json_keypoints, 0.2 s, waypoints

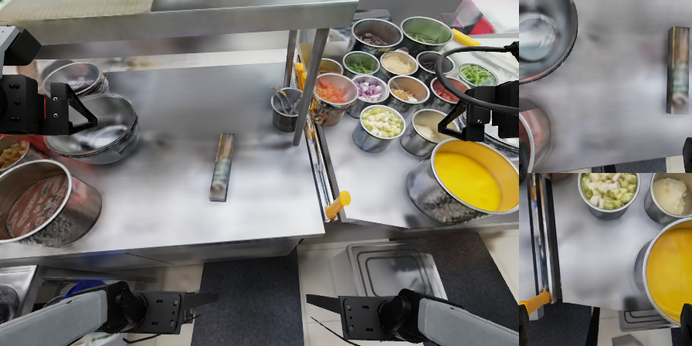R 281 -330 312, 47 0 -88, 0 -100 0, 98. L 277 325 318, 49 -2 -87, 0 -100 2, 98. Camera 53 1 576, 47 2 -88, 2 -100 -1
{"right": {"points": [223.9, -330.2, 417.9, 280.5, -271.1, 312.1, 280.5, -389.3, 312.1]}, "left": {"points": [218.4, 326.9, 422.7, 277.0, 265.9, 318.9, 276.5, 384.1, 316.6]}}

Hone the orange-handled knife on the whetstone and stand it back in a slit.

{"right": {"points": [218.6, -320.3, 412.9, 275.3, -280.2, 307.1, 275.3, -360.4, 307.1]}}
